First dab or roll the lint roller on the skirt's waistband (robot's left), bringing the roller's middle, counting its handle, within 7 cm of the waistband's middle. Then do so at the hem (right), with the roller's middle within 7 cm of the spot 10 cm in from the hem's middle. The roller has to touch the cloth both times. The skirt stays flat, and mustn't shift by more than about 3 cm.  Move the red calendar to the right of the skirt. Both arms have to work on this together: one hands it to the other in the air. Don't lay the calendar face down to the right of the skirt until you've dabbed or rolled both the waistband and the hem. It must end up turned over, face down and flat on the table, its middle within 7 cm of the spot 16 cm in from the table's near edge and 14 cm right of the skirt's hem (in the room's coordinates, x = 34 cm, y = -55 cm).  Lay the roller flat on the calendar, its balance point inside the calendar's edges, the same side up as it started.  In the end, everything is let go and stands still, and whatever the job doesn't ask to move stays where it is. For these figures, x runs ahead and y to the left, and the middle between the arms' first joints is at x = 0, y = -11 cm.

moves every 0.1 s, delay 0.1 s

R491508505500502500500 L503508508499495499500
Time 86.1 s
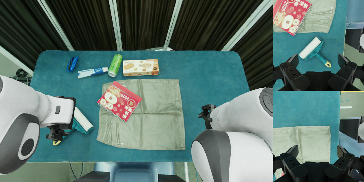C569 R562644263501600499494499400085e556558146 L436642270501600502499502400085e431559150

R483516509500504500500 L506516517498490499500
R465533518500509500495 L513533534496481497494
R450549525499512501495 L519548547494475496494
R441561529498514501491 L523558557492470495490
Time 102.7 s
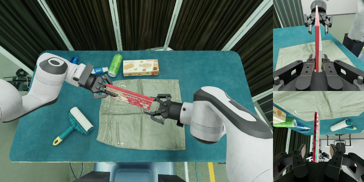C569 R512667294415543530467502406054e556551196 L477663306587538469467500406009e417565231

R501503501
R502500500
R503497499
R502496498
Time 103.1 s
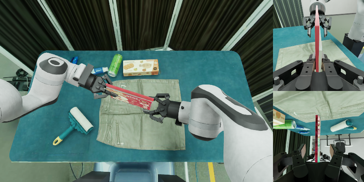C569 R511669295414543529467500405054e557552199 L477663306587538470467500406009e417565231

R501496498
R500496497
R500496497
R500496497
R501496497
R501496497
R501497497
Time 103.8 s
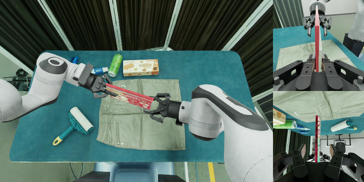C569 R511668295414542530467500406054e557552199 L477663306588538470467500406009e417565231

R500498497
R500500496
R500501496
R500501496
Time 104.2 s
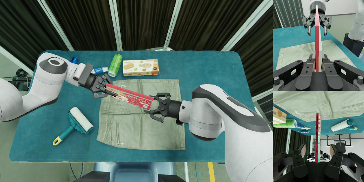C569 R512668295415542530467501406054e557552198 L477663306588537470467500405009e417565231

R500501497
hold
hold
hold
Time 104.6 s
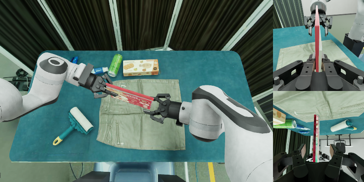C569 R512668294415543530467501406054e557552198 L477663306588537470467500406009e417565231

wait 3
R500500500499500500460
R500500500499500500460
R500500500499500500460
R500500500499500500461
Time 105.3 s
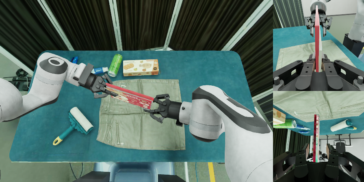C569 R512668294415542530467500406032e557552198 L477663306588537469467500406009e417565231

R500500500500500500475
R500500500500500500487
R500500500500500500491
R500500500500500500491
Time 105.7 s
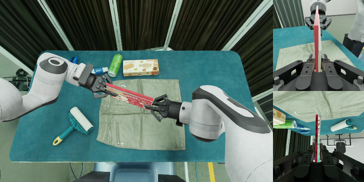C569 R512668294415542530467500406009e557552198 L477663306588537469467500406009e417565231

R500500500500500500491
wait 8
L500500500500500500531
L500500500500500500531
L500501500500500500531
L500501499500500500519
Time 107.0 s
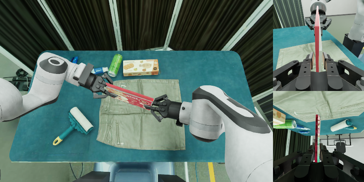C569 R512668294415542530467500406009e557552198 L477663307588537469467500406026e417565231

L500501498500500500508
L500502498
L500502498
L500502498
L500502498
L500502498
L500502498
L500501499
L488496503500500500507
